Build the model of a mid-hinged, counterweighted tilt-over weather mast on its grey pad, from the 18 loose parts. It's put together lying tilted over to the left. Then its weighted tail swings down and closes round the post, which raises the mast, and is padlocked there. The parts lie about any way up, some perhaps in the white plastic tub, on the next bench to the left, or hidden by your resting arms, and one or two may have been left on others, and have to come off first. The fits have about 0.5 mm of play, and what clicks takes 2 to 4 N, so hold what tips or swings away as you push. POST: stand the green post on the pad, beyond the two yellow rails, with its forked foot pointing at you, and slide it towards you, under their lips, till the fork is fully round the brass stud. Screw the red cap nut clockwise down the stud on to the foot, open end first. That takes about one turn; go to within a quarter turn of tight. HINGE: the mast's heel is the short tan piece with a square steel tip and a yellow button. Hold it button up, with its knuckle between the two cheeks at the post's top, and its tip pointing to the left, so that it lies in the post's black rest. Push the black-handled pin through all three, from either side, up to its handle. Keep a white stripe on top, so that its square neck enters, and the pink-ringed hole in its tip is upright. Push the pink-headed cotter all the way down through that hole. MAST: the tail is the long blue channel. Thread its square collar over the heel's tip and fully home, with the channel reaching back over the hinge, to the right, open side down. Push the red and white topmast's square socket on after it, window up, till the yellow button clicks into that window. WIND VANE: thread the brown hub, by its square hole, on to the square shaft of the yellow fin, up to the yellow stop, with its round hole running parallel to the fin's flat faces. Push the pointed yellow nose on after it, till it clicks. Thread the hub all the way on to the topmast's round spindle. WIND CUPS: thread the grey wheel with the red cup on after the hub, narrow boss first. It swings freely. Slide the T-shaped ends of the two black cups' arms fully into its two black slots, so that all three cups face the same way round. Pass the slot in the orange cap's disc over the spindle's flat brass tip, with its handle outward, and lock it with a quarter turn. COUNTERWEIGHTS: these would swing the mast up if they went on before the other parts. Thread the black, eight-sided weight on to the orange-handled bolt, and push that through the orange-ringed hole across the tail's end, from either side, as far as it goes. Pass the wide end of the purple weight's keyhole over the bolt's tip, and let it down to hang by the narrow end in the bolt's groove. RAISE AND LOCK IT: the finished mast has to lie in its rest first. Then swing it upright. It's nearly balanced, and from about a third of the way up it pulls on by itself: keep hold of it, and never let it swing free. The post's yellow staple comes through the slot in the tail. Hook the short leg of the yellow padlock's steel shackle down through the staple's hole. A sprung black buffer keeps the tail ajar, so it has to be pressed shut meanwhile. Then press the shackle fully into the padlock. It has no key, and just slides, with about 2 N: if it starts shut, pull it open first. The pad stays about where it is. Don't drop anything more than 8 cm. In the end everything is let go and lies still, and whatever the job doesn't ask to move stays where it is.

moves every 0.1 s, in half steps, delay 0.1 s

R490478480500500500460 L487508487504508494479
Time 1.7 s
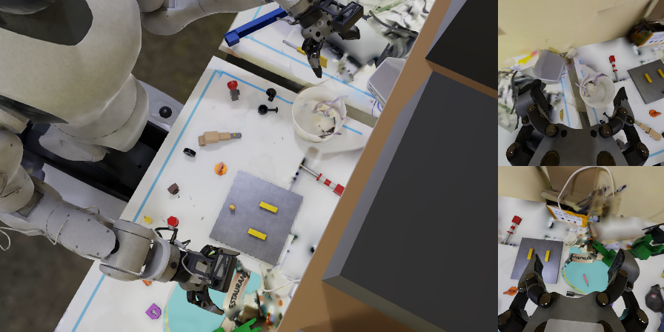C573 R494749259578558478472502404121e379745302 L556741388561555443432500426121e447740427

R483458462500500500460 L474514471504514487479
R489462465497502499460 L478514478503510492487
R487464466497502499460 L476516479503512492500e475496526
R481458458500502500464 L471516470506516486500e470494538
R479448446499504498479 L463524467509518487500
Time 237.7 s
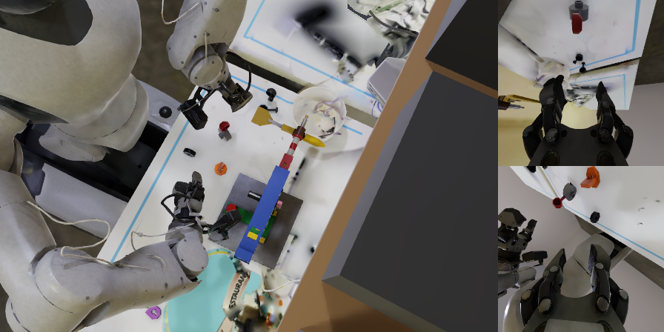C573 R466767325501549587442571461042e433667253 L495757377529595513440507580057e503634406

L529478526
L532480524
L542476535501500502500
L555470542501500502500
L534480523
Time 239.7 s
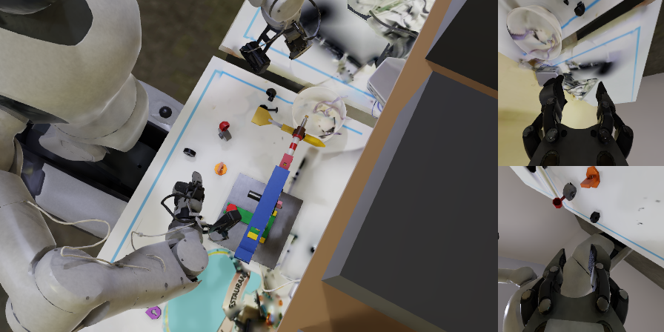C573 R466767325501549587442571461042e433667253 L528740402522596515443500582057e492626445

L513496507e492480479
L514494506e489474474
L513494507
L505496502
Le496492493
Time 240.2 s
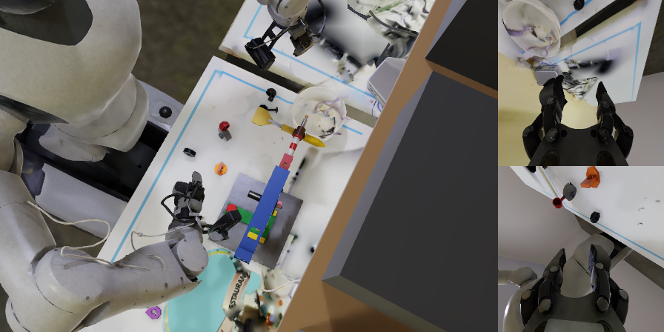C573 R466767325501549587442571461042e433667253 L531739403521596516443499582057e491623442

hold
hold
hold
hold
R514504527500502504500
R526508552500502509500
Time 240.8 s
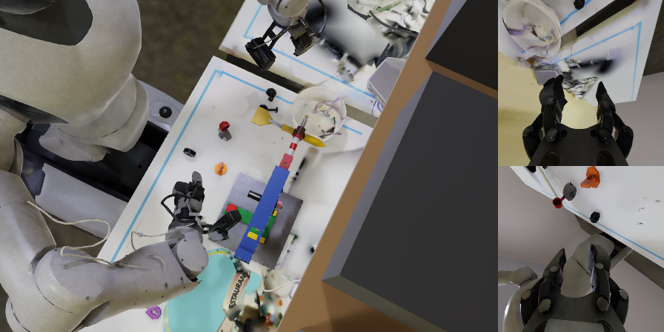C573 R467768325501549587441571461042e434667254 L531739403521596516443499582057e491622442

R530510568500498509500
R532512567501498506500
R531512561
R531516556500496500500
R532516549
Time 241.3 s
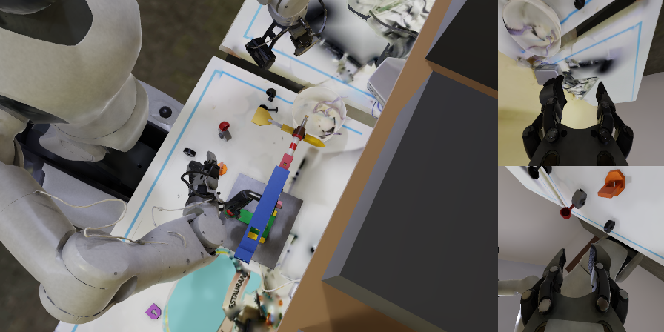C573 R475770340499548588438568462042e441672261 L531739403521596516443499582057e491622442

R528514542499496498500e518528522
R522512534e513526516
R514506524
R512506519501498497500
R513508516500498496500
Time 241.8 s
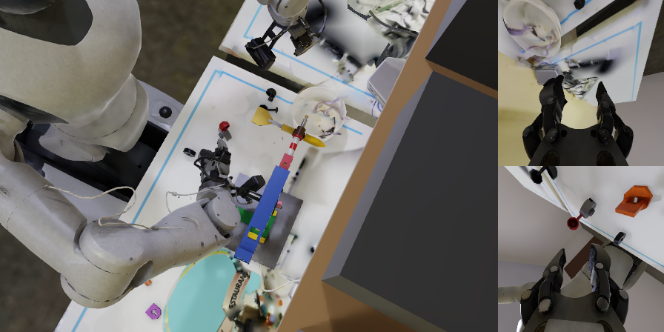C573 R481773348498549587439569460042e446677266 L531739403521596516443499582057e491622441

R513508516
R509506513501498497500
R509506513501496497500
R509504513
R509504513500498496500
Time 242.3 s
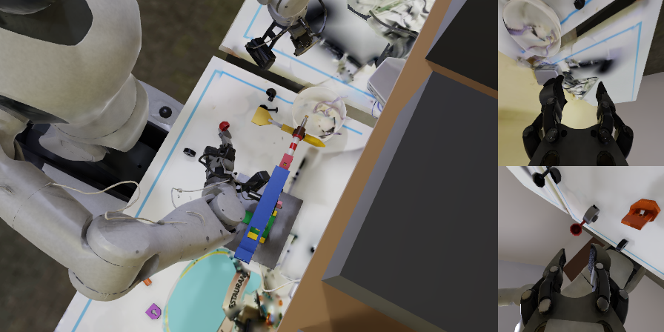C573 R484774350498549587442570459042e447679268 L531739403521596516443499582057e491622441

R507504510
R503502505
R500502504
hold
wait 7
L496500502502490504487
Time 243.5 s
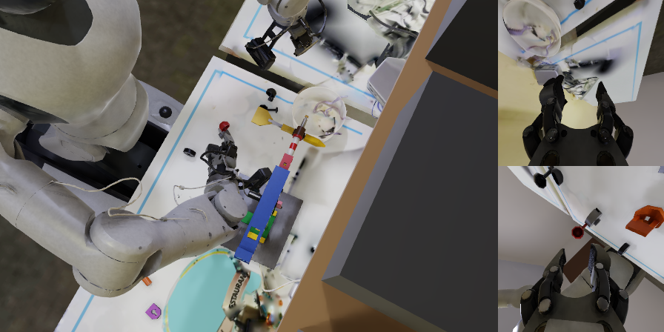C573 R485775352498549587443571459042e448680269 L531739403521596516443499582057e491622441

L492500502503480505487
L493500504507472505491
L488500504508466507500e501478435
L488498504508464507500e500480433
L490498507511464508500
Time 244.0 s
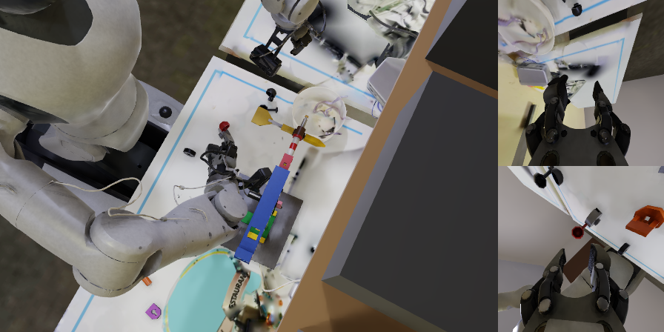C573 R485775352498549587443571459042e448680269 L527739403510597523425492566044e491619431

L490500507509466509500
L490502507508464507500
L490502507508464507500
L489504505511464508500
L488504504511464508500
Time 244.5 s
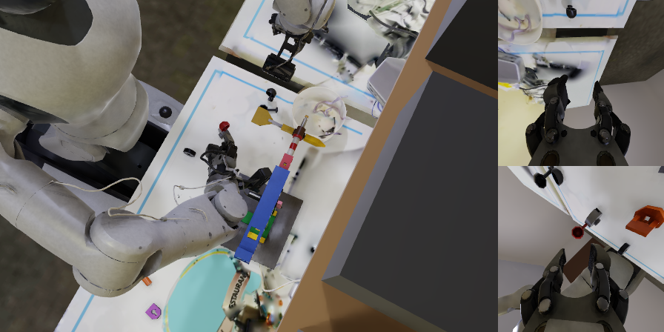C573 R485775352498549587443571459042e448680269 L523738404493595530408482536044e492618419

L488506504509464509500
L489506505509464509500
L491508505509464509500e517520485
L490510503508466507500e521524494
L490512498508464507500
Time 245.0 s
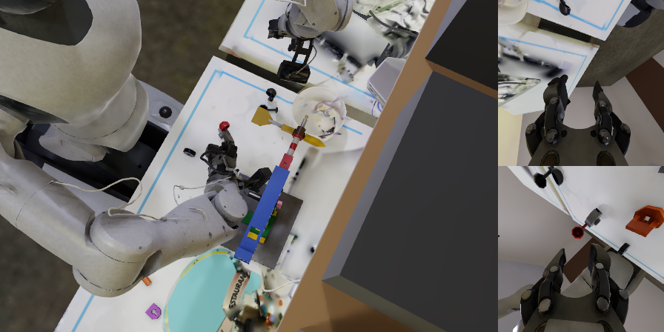C573 R485775352498549587443571459042e448680269 L520740405475591532404473502044e494621410

L490512498509464509500
L491514500509464509500e524530503
L491516500509464509500e529532517
L487518493506464508500
L488518490508464507500
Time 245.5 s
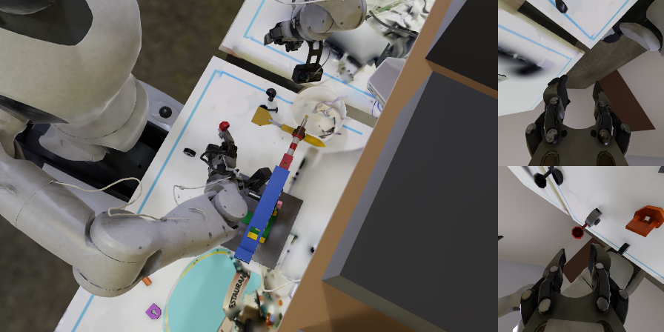C573 R485775352498549587443571459042e448680269 L516743404458586527412467467044e500628409

L491520496509464509500
L493522495509464509500e525538514
L492524493509464509500e524538517
L491526487507464510500
L492528488507464510500
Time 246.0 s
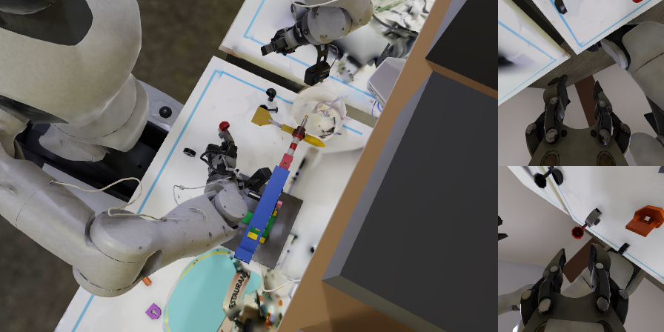C573 R485775352498549587443571459042e448680269 L514747401444581517431465437044e505636410

L492530488507464510500
L494532488509464509500
L495532489509464509500
L495530491508464507500
L498530492508462507500
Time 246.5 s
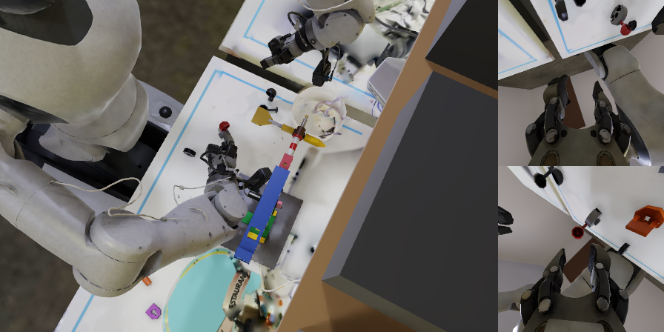C573 R485775352498549587443571459042e448680269 L512755397435576502459467415044e509645412

L499530494509462509500
L500530496509464509500
L501530497509464509500
L504530498508464507500e508534534
L504530498508464507500e506532539
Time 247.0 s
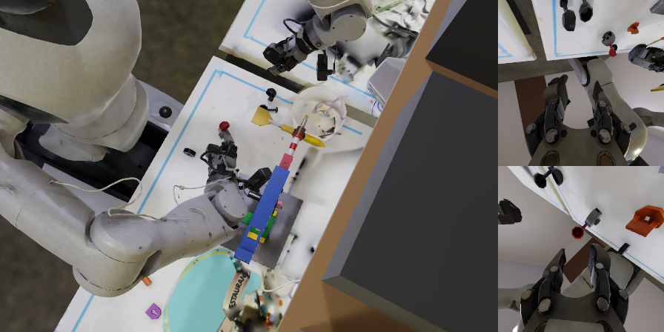C573 R485775352498549587443571459042e448680269 L513762395432572485493473404044e512653416

L504526496506462508500
L505526497506462508500
L509528500508464507500
L510528502508464507500
L510526502507462505500
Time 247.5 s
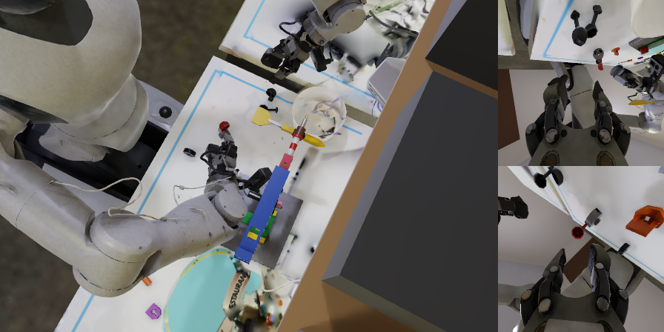C573 R485775352498549587443571459042e448680269 L514769394435569467528481406044e513660424

L511526504510462506500e497520542
L510524506508464507500e495520543
L513524503505464506500
L516524505508462507500
L514524506507464505500
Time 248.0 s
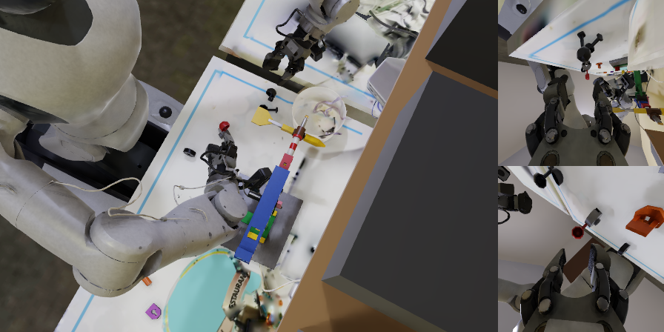C573 R485775352498549587443571459042e448680269 L518775395446569452559491420044e512664432

L508516507504478503500
L504510504504484503500
L508510503504482504500
L506512504504482504500
L506512504504484503500e494508523
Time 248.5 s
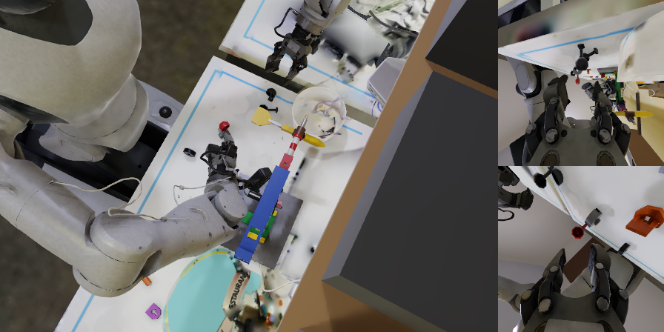C573 R485775352498549587443571459042e448680269 L521779397454570445575497433044e511666436

L506510504504484503500e493508526
L506510504502482504500
L504508500501486502500
L500504500
L497500499
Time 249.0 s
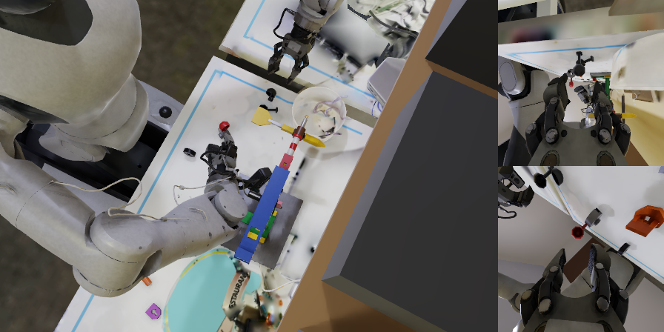C573 R485775352498549587443571459042e448680270 L522781398460571442583500444044e510667440

hold
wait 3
R503510519500498500500
R503520537498496501500
R499516530
R499514525
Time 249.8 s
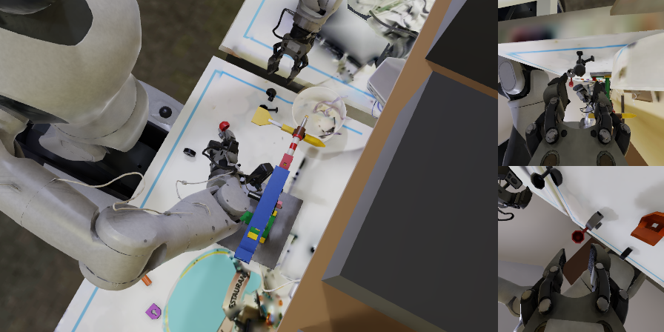C573 R485777356497549587444571458042e450682272 L522781398460571442583500444044e510667441

R501516524
R497514526
R497512521
R499510516
R498508514
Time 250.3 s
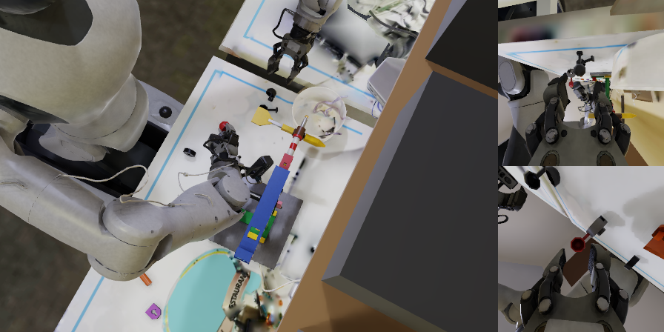C573 R485780361497549587444571457042e451686276 L522781398460571442583500444044e510667441

R500508513
R500504509
R499504507
R500506509
R499506512
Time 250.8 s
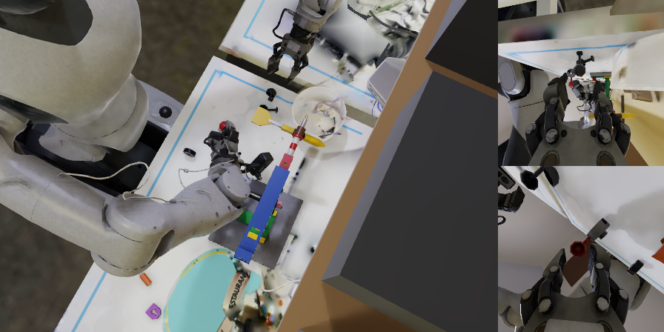C573 R485782364497549587444571457042e452687278 L522781398460571442583500444044e510667441

R499504507501500502460
R498502501501500502460
R500500500498500501471
R500500500498500501472
R497500499500500500472
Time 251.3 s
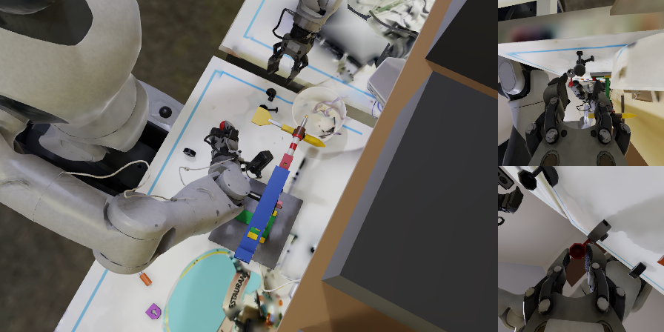C573 R485782365496549587444571457028e452687278 L522781398460571442583500444044e510667441

R499500498500500500472
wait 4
R499470498499500498490
R498440496500498496490
R503452496
R504470489500498482490
R496474484497494468490
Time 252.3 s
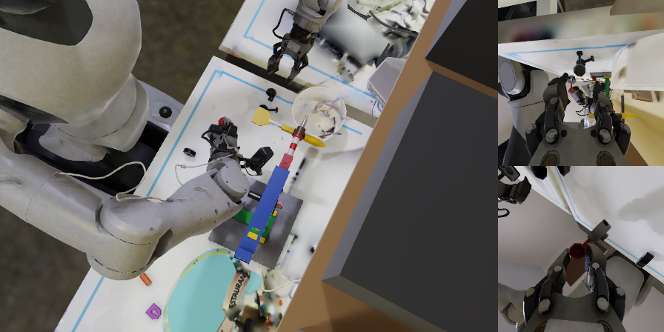C573 R485775364497550587448573456028e452681275 L522781398460571442583500444044e510667441

R495474480497492463490
R495478478497492463490
R494484479497494463490
R494484479497494463490e483478475
R492482479497492463490e483480475
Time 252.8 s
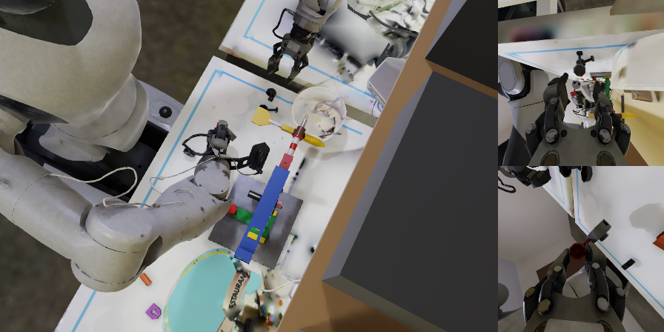C573 R484770360509551585478585452028e449672271 L522781398460571442583500444044e510667441

R496480479497492463490
R494482479497492463490
R494482479498494465490
R492482479498494465490
R493482481497492463490
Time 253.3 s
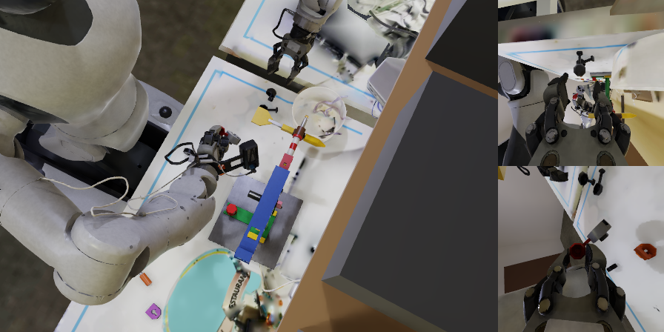C573 R483765354521549585512585449028e446667266 L522781398460571442583500444044e510667441

R494484479497492463490
R494482479498492465490
R494482479498494465490
R496484479499494462490
R495484480500494464490
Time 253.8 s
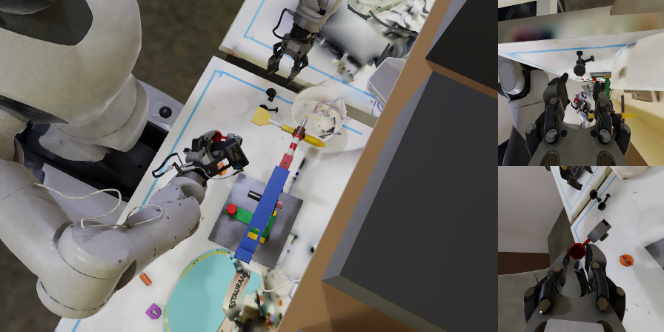C573 R481761349530542586544574449028e442665262 L522781398460571442583500444044e510667441

R494486479498494465490
R492486479498494465490
R494486479498494465490
R492486479498494465490
R494486479497494463490
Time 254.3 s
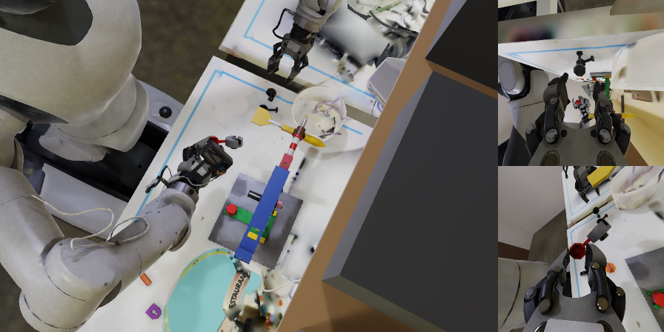C573 R480756344536532587570552452028e436667256 L522781398460571442583500444044e510667441

R494486479497494463490
R494486479498494465490
R495486478498494465490
R495488478497494463490
R495488478497494463490
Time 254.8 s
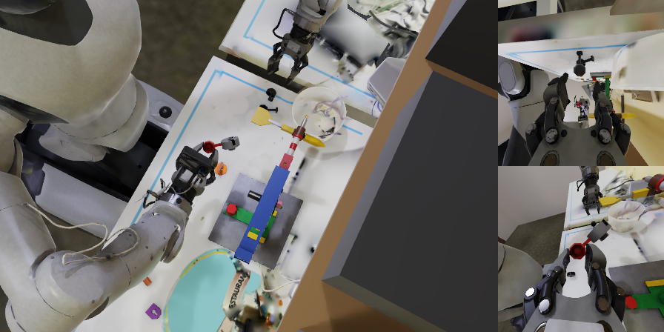C573 R478752339539521590587523456028e432669252 L522781398460571442583500444044e510667441

R495488478497494463490
R497488477497494463490
R495488478497494463490
R495488478495494464490
R495488480497494468490
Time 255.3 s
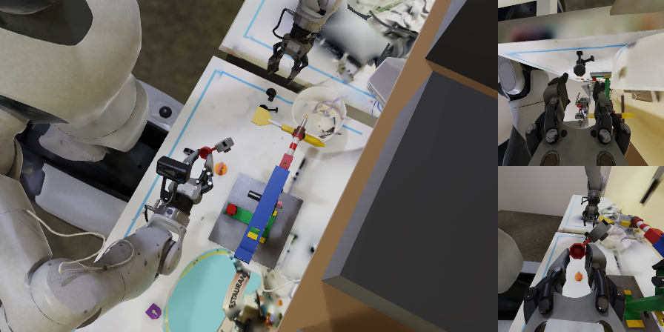C573 R476748334539509592592490462028e429671250 L522781398460571442583500444044e510667441

R497494486499496480490
R498496487499496485490
R496494488497496481490e487510493
R498494487497496481490e487510491
R502494490501498484490
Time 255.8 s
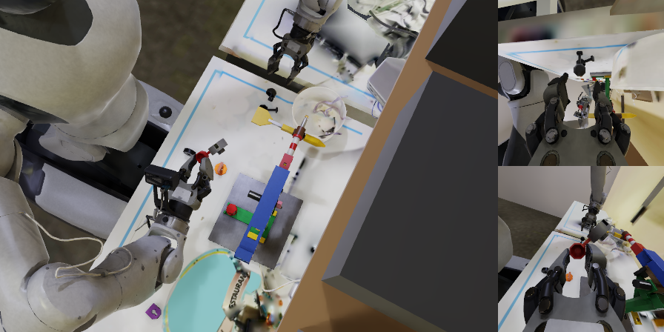C573 R475746331535504593590471467028e427672248 L522781398460571442583500444044e510667441

R502494490500498482490
R497494490497498481490
R499496494499498489490
hold
hold
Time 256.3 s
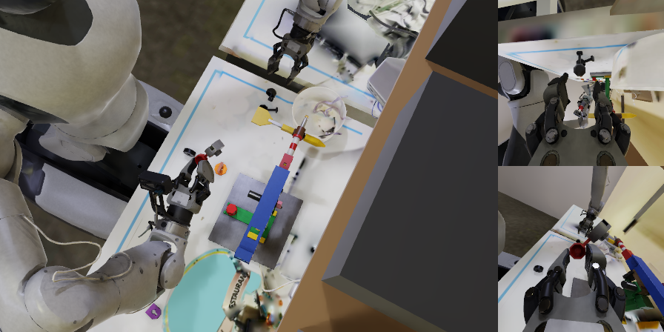C573 R475744329534500594586460469028e426674248 L522781398460571442583500444044e510668441

hold
hold
L490516489500494500500
L480530483500490500500
L478522488499494503500
L481518489499496503500
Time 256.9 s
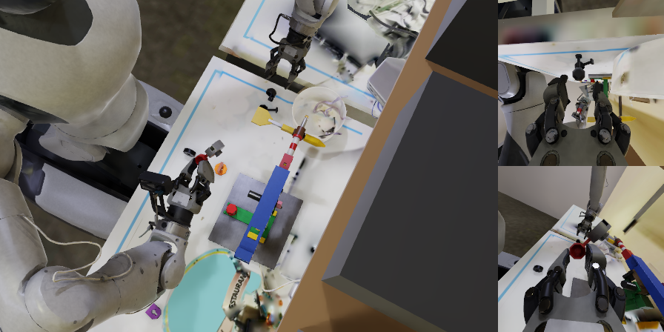C573 R475744329534500594586460469028e426674248 L520784395463571440585500447044e510669441

L486520485500496500500
L484520486501496502500
L487516487
L490514489
L491512491
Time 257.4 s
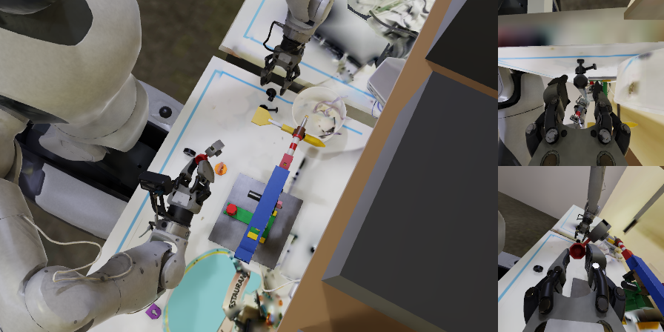C573 R475744329534500594586460469028e426674248 L518788392465571439587500450044e510671440

L494510492
L495510491
L495512491
L496510493
L498506496500500500460
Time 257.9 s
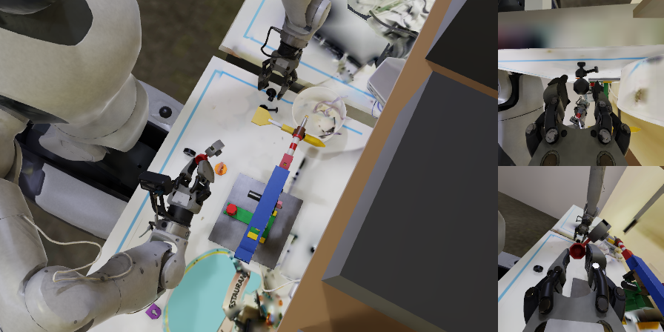C573 R475744329534500594586460469028e426674248 L516791390464571439587500450044e510673439

L500502500500500500460
L500502500500500500470
L500502500500500500471
L500502500500500500471
L500502500500500500471
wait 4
L501472502501502497490
L501442502
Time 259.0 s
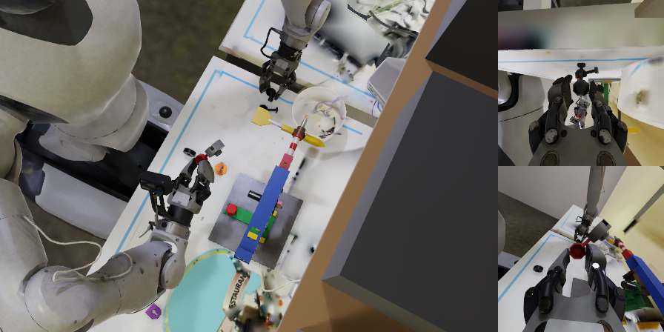C573 R475744329534500594586460469028e426674248 L516790390464571439586500450030e510672439

L508434503496510484490
L512446505494520474490
L511458508494522471490
L513466507494520470490e480464539
L511468508494520470490e478470540
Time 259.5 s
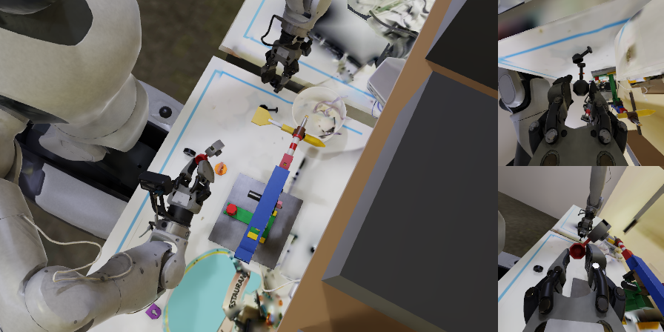C573 R475744329534500594586460469028e426674248 L518779392470575442577483438030e508660445

L512466505492520471490
L511466504494522471490
L511468508494522471490
L510468506494522470490
L511470508494520470490
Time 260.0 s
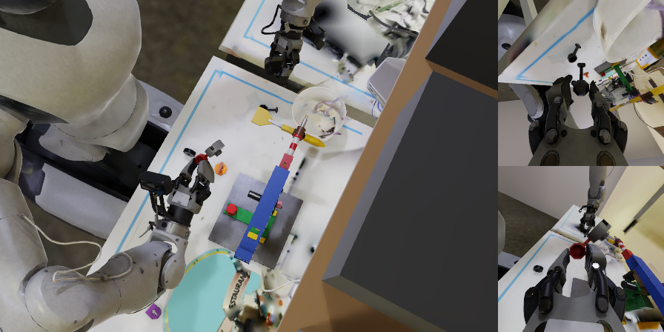C573 R475744329534500594586460469028e426674248 L521771393480579442555460426030e503652452

L510468506494522470490e472480534
L511468508494522471490e471482535
L510468506494520470490
L510470506494522470490
L508470507494522471490
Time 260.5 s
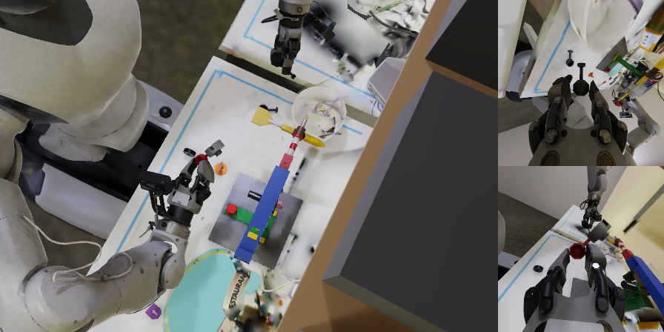C573 R475744329534500594586460469028e426674248 L524764396491580441525445421030e496647459

L509472509494522471490
L506472508494524471490
L506474508494524471490
L506474508495524473490
L505474509497524472490
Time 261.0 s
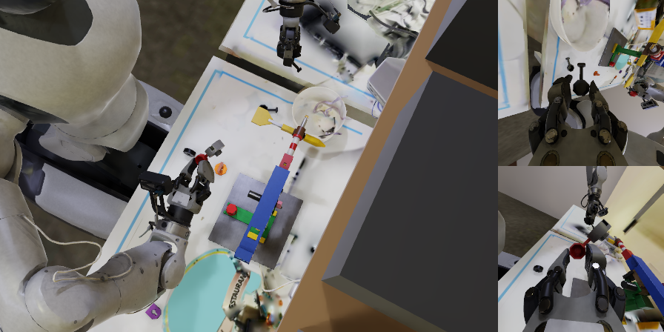C573 R475744329534500594586460469028e426674248 L526757398499578438491438422030e492642462

L505476509497524472490
L503476510496526475490
L503478510498526474490
L505480509498526474490
L500480509498528474490
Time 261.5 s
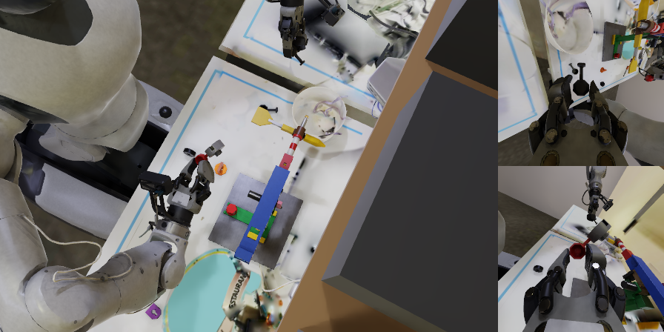C573 R475744329534500594586460469028e426674248 L527751400504576435458442430030e488638463

L502482513498528474490
L499484512500528478490
L498486510500528478490
L500486509502530477490
L499488512503530479490
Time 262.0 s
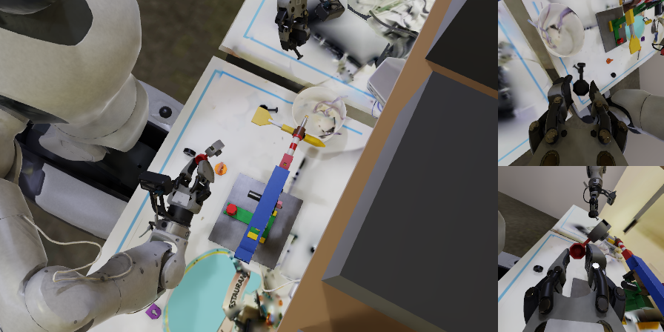C573 R475744329534500594586460469028e426674248 L527747403502575434429455446030e485636465

L496488511503530479490
L494492510503530480490
L489492501503532483490
L487492496500534482490
L484490486498534483490
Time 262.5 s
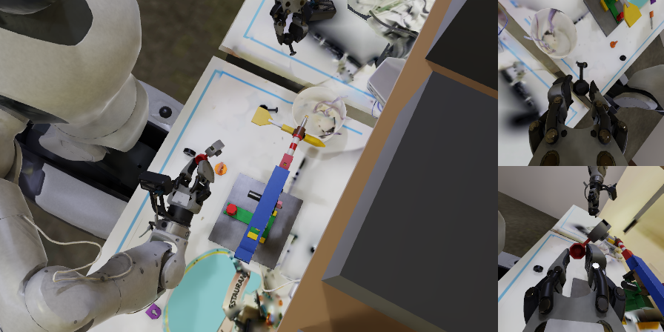C573 R475744329534500594586460469028e426674248 L524745405496577436410470469030e482636467

L478490480497534486490
L472488467495536489490
L469488462495536489490e510508497
L464488451492536493490e516508492
L455492447494538496490
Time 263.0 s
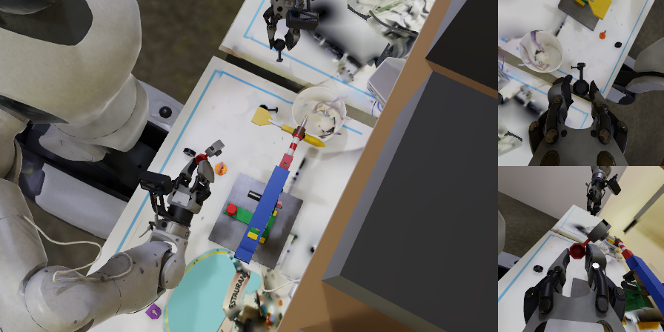C573 R475744329534500594586460469028e426674248 L518743398484576437402481501030e483639469

L457492441492536497490
L456492439491532500490
L465496453494522501490e528500472
L465496453493522504490e534492460
L460498448493526504490
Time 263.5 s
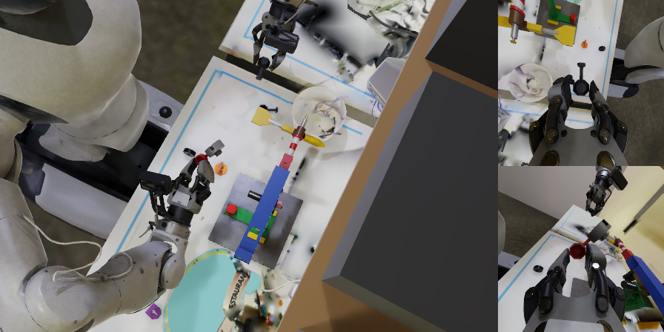C573 R475744329534500594586460469028e426674248 L508740384468571438406482529030e489642465

L461498446493524504490
L461498446494524505490
L460496444494524505490
L459496442494524505490e539494435
L459496442493526504490e536496430
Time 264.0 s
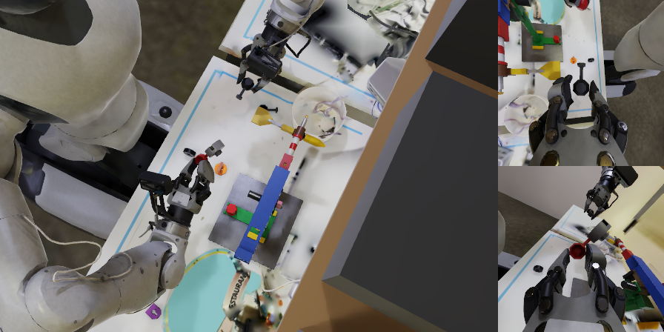C573 R475744329534500594586460469028e426674248 L498739370451565442415481550030e498642453

L462498443493526504490
L462498443494524505490
L463498445494524505490
L466498450493522504490
L472498458495516503490
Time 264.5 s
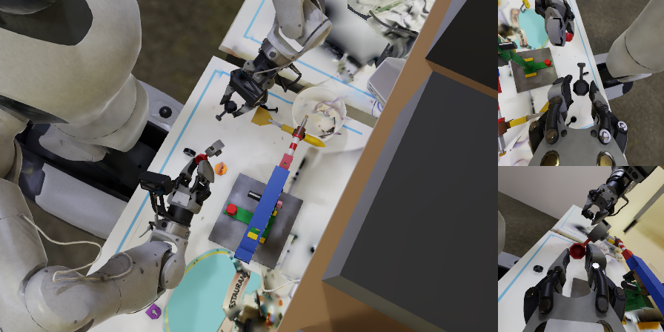C573 R475744329534500594586460469028e426674248 L488738355436559450429481568030e506643437

L478498466496514502490e509496446
L486500478496510502490e503490453
L501506484
L508506485
L507504483500502500490
